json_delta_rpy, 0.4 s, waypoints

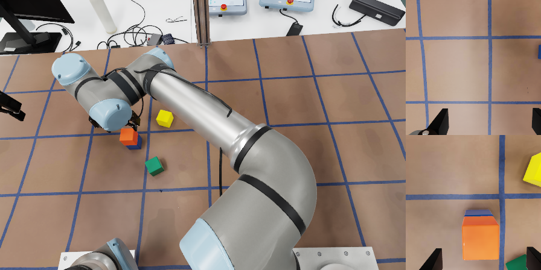R 503 287 131, 0 0 -100, 0 -100 0, 88. L 447 513 330, 0 1 -100, 1 -100 -1, 88. Camera 156 -21 808, 42 4 -91, -2 -100 -6

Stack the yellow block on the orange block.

{"right": {"position": {"x": 98.3, "y": -119.5, "z": -28.9}, "rotation": {"roll": 0.4, "pitch": -0.2, "yaw": -19.9}, "grip": 1.00}, "left": {"position": {"x": -0.1, "y": -0.2, "z": -0.1}}}
